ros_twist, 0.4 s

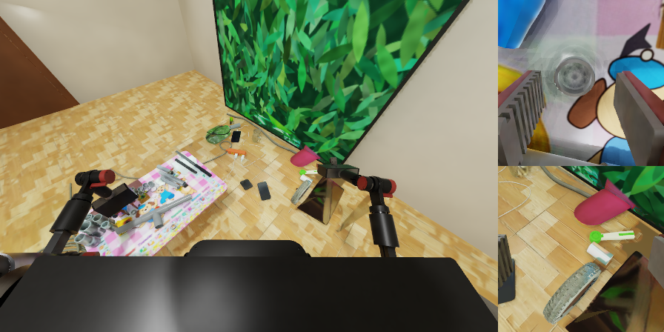R 617 -405 159, 76 -2 -64, -1 -100 2, 70. L 422 593 31, 1 0 -100, 75 -66 1, 36. Base. Camera 108 0 811, 61 -1 -79, 0 -100 1

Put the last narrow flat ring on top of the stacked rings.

right_twist: {linear: {x: 0.000, y: 0.000, z: 0.000}, angular: {x: 0.00, y: 0.00, z: 0.00}}
right_gripper: {position: 0.070}
left_twist: {linear: {x: 0.000, y: -0.001, z: -0.031}, angular: {x: -0.01, y: 0.00, z: 0.00}}
left_gripper: {position: 0.035}
cmd_vel: {linear: {x: 0.000, y: 0.000}, angular: {z: 0.000}}
